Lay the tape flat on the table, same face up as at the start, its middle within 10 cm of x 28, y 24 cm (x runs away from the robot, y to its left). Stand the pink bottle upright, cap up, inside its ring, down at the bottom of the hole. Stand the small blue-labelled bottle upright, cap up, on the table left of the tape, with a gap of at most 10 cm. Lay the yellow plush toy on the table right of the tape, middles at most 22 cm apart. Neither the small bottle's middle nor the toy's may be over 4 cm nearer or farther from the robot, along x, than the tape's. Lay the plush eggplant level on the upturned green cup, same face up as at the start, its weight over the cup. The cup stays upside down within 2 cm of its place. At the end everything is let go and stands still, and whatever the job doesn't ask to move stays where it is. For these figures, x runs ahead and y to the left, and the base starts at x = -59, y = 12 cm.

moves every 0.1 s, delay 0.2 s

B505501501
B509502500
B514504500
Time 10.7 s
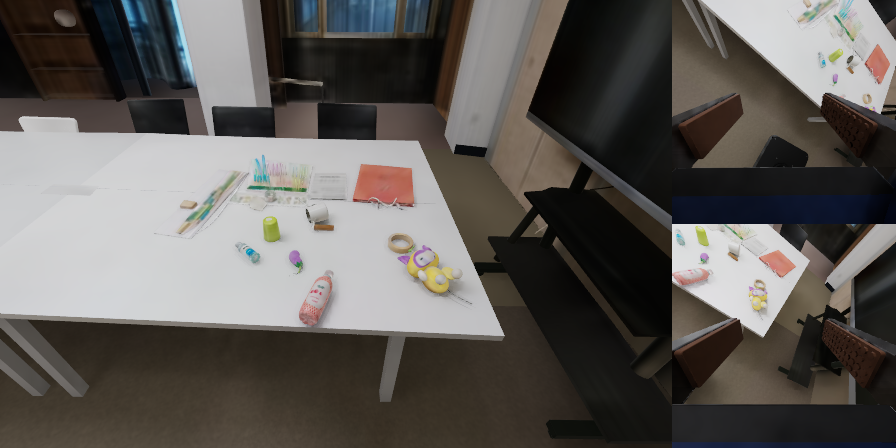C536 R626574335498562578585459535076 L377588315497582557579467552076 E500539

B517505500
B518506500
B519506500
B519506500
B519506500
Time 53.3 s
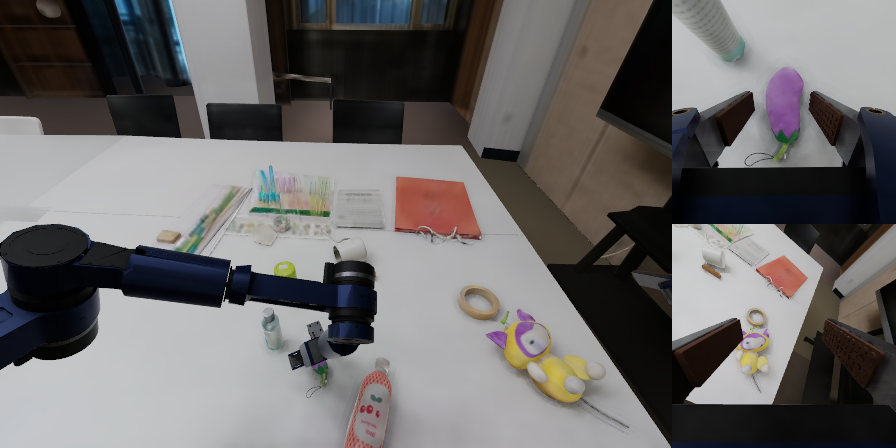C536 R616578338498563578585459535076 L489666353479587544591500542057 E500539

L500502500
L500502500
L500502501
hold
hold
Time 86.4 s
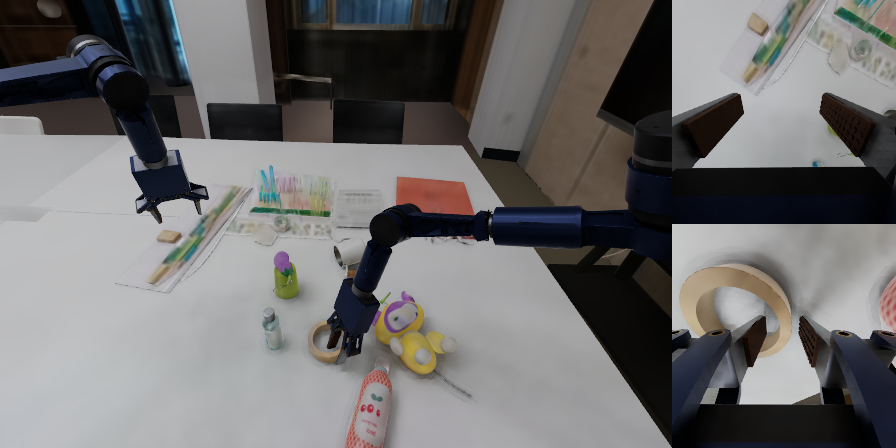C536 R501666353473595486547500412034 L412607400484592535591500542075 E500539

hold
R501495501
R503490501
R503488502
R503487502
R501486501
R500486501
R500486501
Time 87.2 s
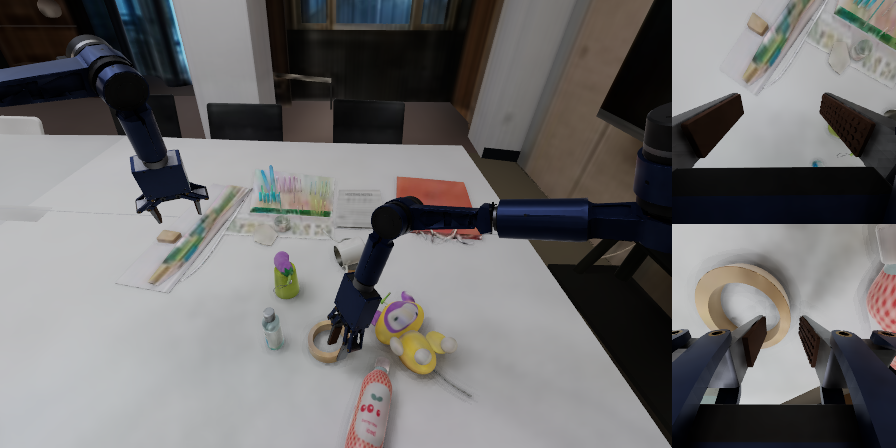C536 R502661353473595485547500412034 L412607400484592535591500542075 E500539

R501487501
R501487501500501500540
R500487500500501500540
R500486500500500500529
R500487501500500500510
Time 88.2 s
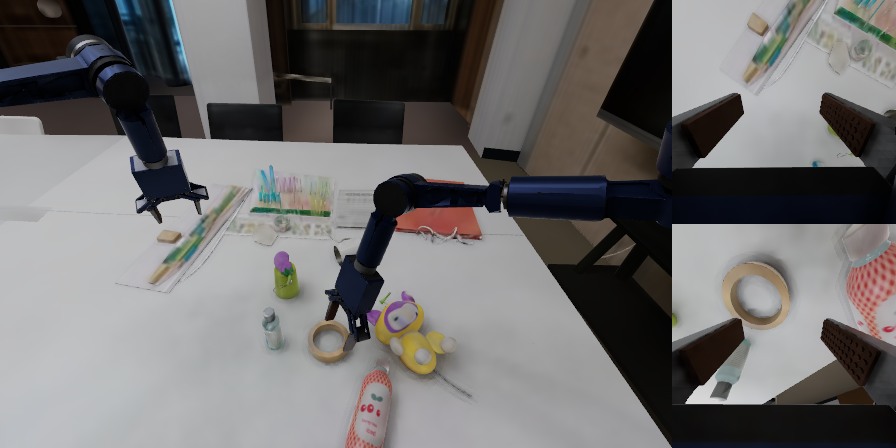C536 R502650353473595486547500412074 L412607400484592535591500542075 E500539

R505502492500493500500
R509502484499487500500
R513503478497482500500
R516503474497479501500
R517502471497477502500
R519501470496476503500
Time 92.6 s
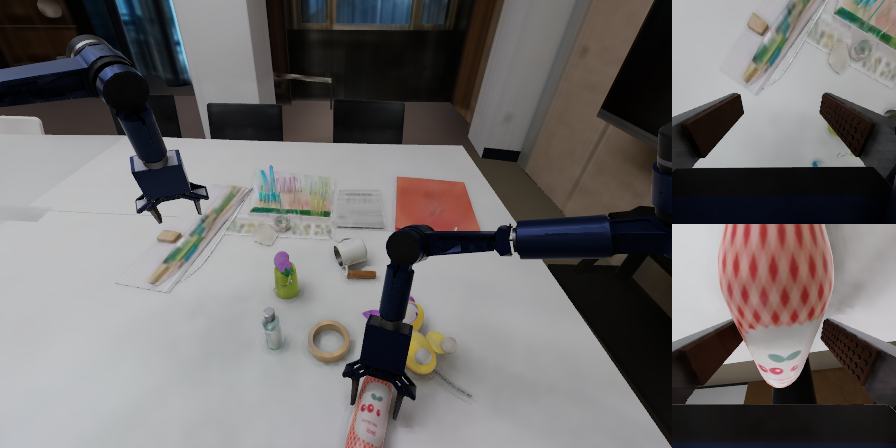C536 R520665321487590458595499469074 L412607400484592535591500542075 E500539

R500502499
R500502499
R500502499
hold
hold
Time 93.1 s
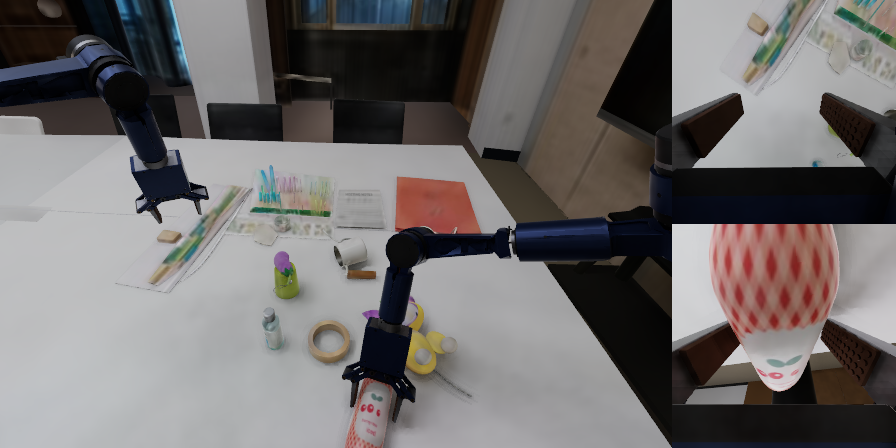C536 R520666321487590458595499469074 L412607400484592535591500542075 E500539

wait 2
R500500500500501500460
R500500500500501500460
R500500500500500500460
R500501500500500500460
R500501500500500500460
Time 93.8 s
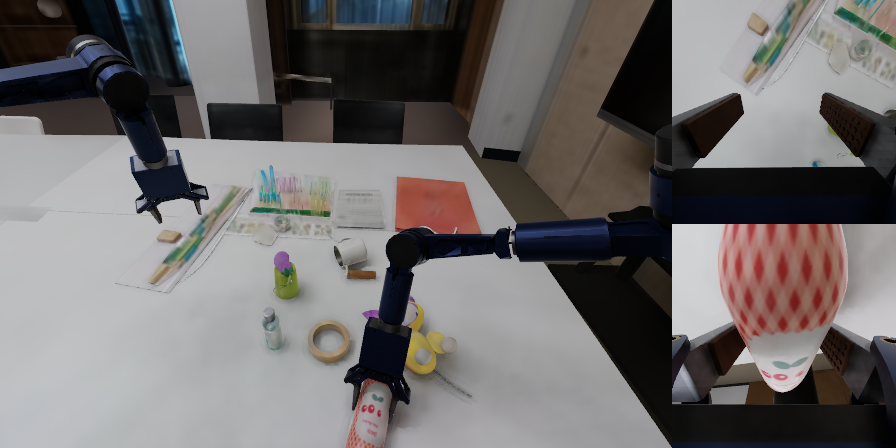C536 R519666321486590459595500468060 L412607400484592535591500542075 E500539

R500500500500500500460
R500494500
R500488500
R500486500
R500486501
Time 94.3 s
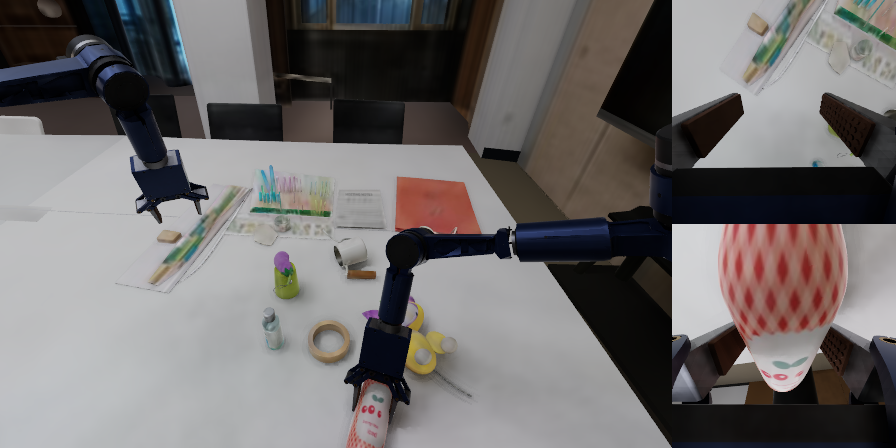C536 R519666321487590459595500468060 L412607400484592535591500542075 E500539

R499486501
R499492501
R500497500
hold
hold
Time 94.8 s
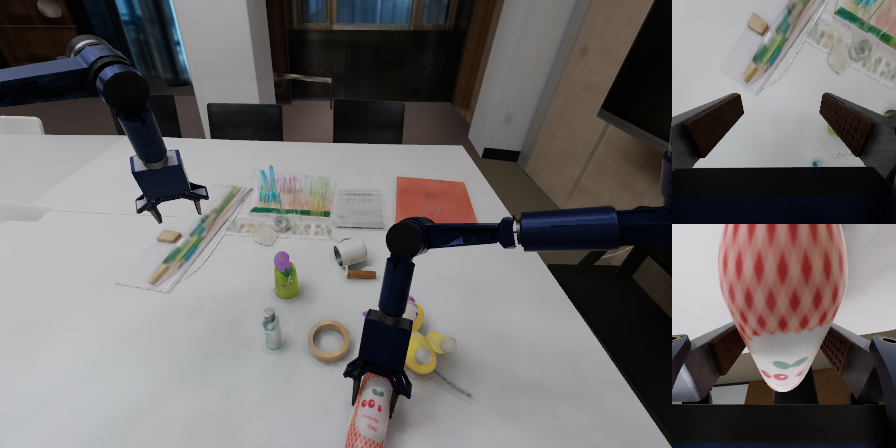C536 R519660321487590459595500468060 L412607400484592535591500542075 E500539

R500499500502499500490
R502497498506495498490
R505494497512490495490
R506491500518485493490
R504486506524482493490
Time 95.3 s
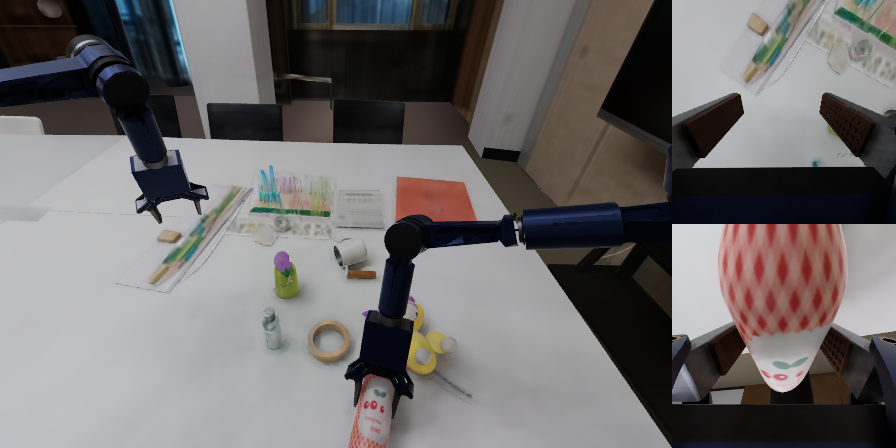C536 R520659321491593464596499473060 L412607400484592535591500542075 E500539

R500480513528481495490
R495473519531481497490
R488467522533482500490
R481462521532482503490
R477459518528483505490
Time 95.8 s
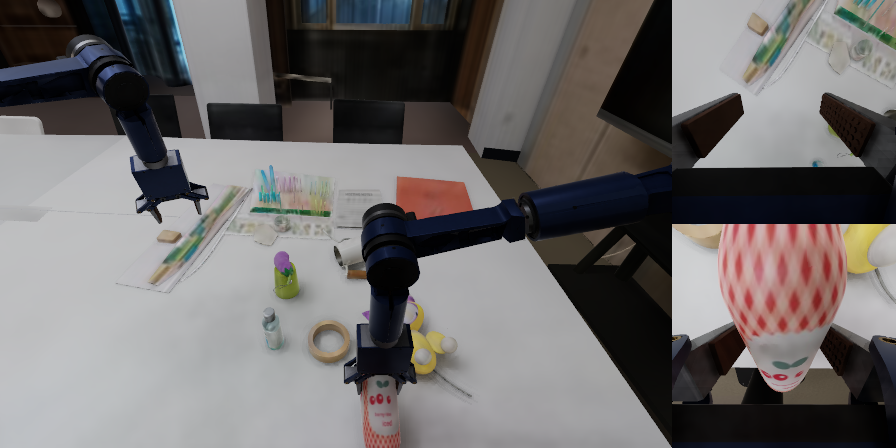C536 R521649327503599512600497502060 L412607400484592535591500542075 E500539

R476461512524485507490
R480469506518489506490
R487481502510493504490
R494492501504497502490
R499498500
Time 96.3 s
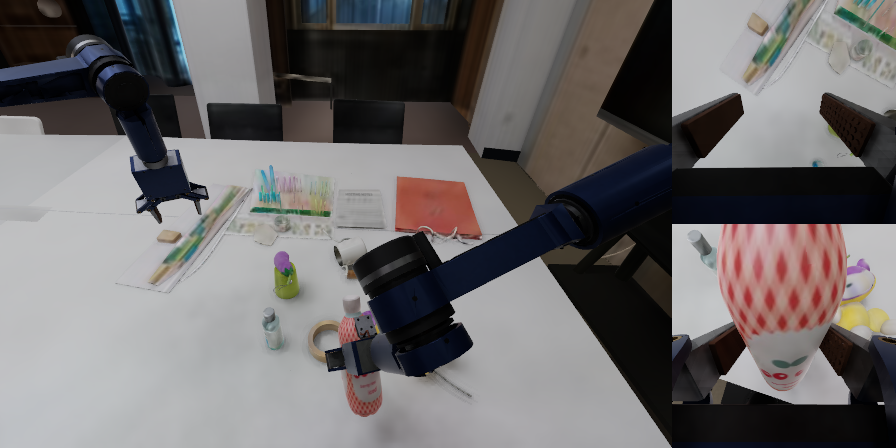C536 R510631333485585551596501527060 L412607400484592535591500542075 E500539

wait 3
R498500501
R495501507502498502490
R491503514504497504490
R488504520505496505490
R486505525506495506490
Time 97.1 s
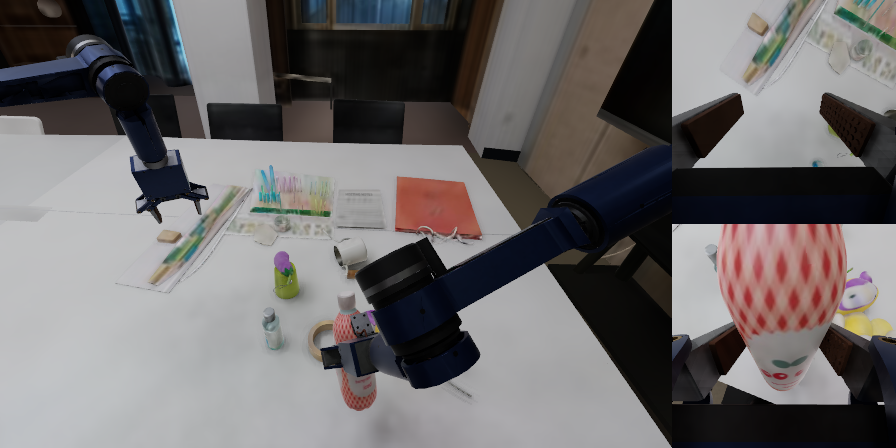C536 R508630335481582554595502530060 L412607400484592535591500542075 E500539

R486505529507494507490
R486505530509494507490
R488505530510493506490
R490506527510492505490
R493506526510493505490
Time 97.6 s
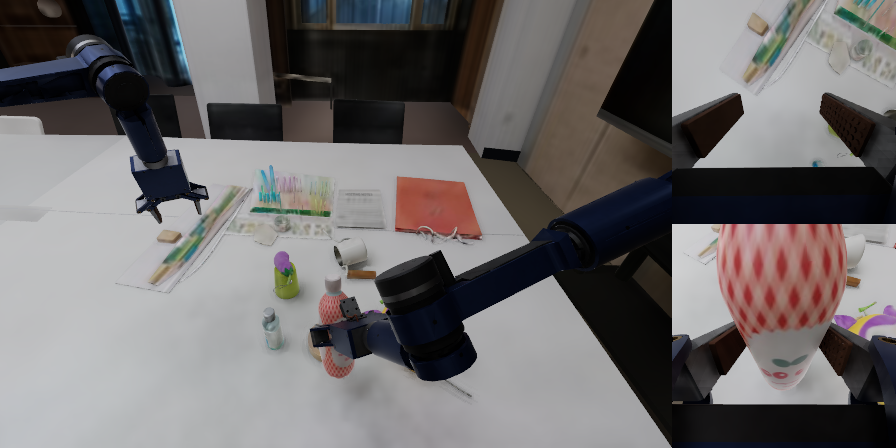C536 R499632350465571561591509541060 L412607400484592535591500542075 E500539

R495505523511492504490
R498506519511492503490
R500506514510492502490
R501506510509492501490
R502506507508494501490
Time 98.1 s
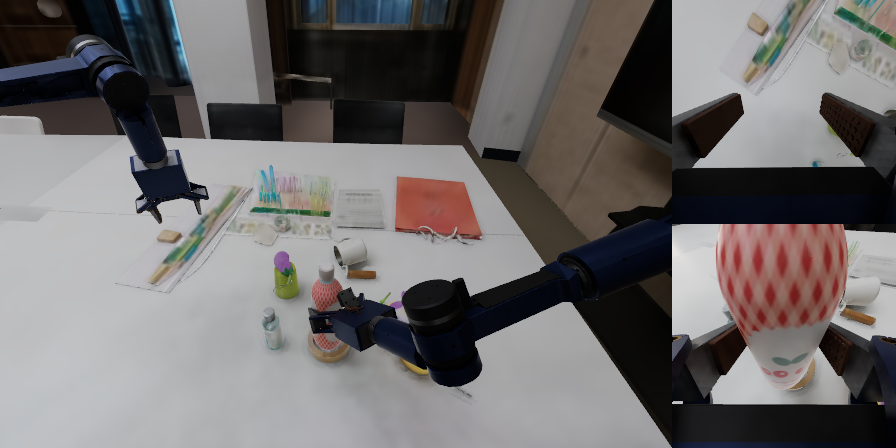C536 R495634362450554568583507556060 L412607400484592535591500542075 E500539

R502505504507495500490
R501504501505496500490
R501502500503497500490
hold
hold
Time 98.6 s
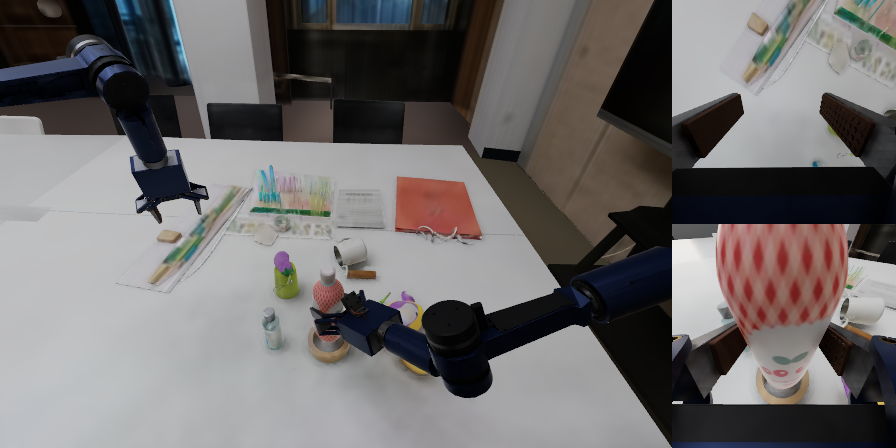C536 R495636365442545568576501565060 L412607400484592535591500542075 E500539

hold
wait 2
R498504500
R497508500
R498508499499501500490
R499507498
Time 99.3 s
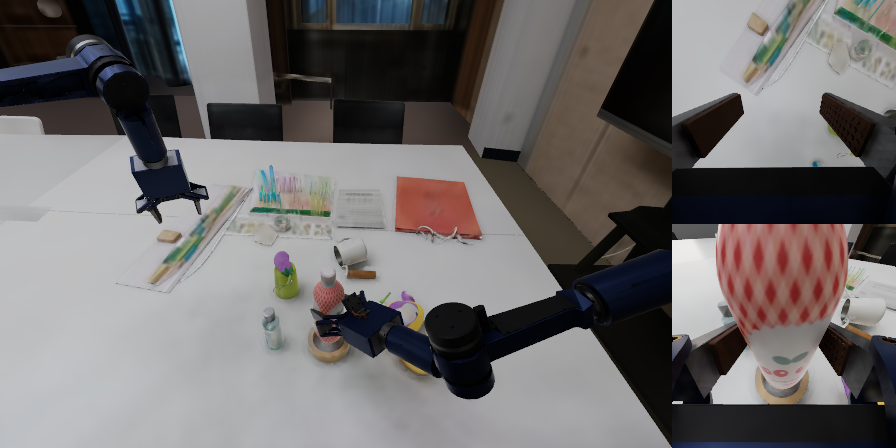C536 R495637365442544568576500565060 L412607400484592535591500542075 E500539

R499507499
R500507500
R500507500
R500506500
R500505500
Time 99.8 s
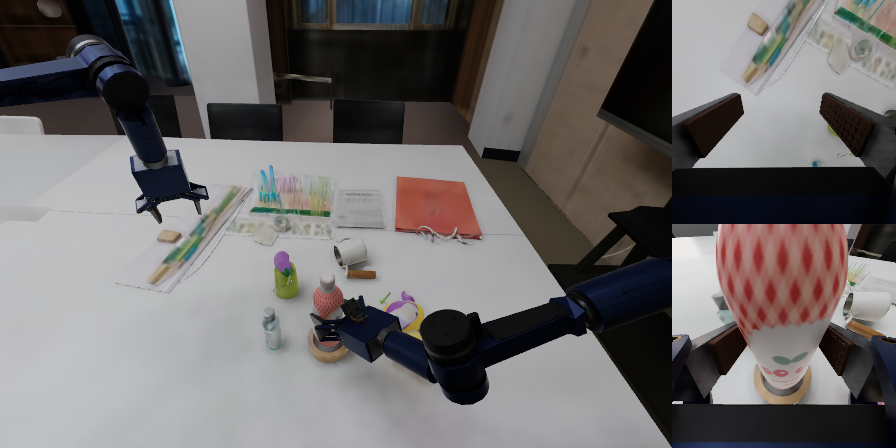C536 R495641365442545568576500565060 L412607400484592535591500542075 E500539

R500505500
R500504500
R500504500
R500504500
R500503499
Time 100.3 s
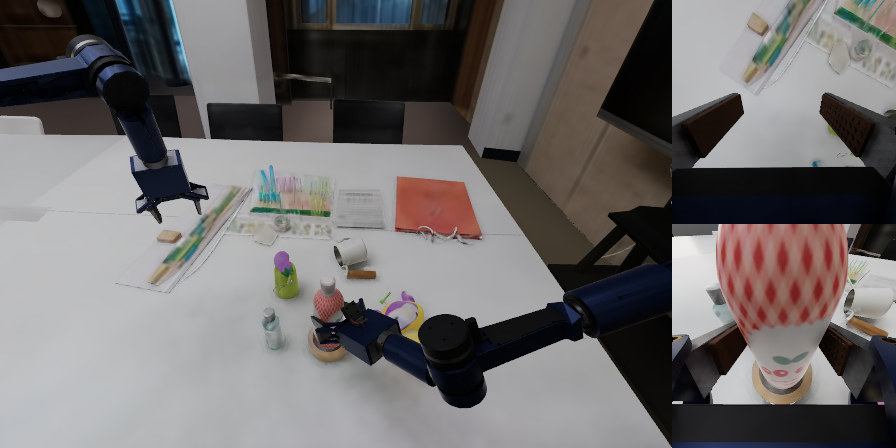C536 R495643365442545568576500565060 L412607400484592535591500542075 E500539

R500503499
R499503500
R500503500
R500502500
R500502500
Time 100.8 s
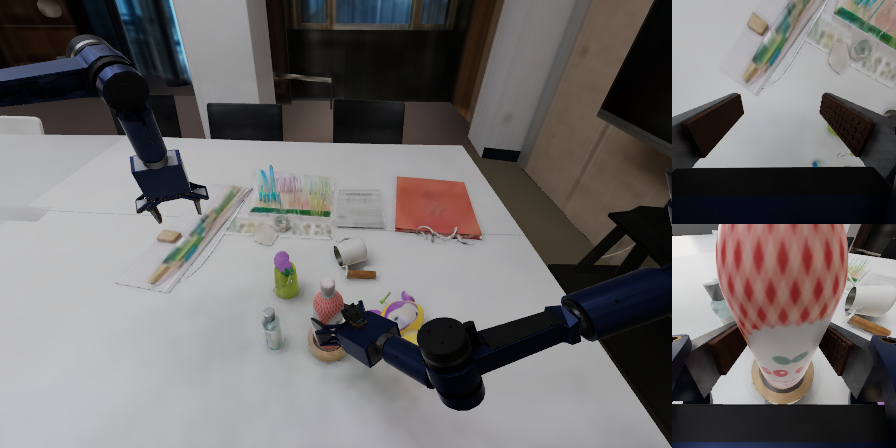C536 R495645365442545568576500565060 L412607400484592535591500542075 E500539

R500503500
R500503500
R500503500
R500503500
R500503500
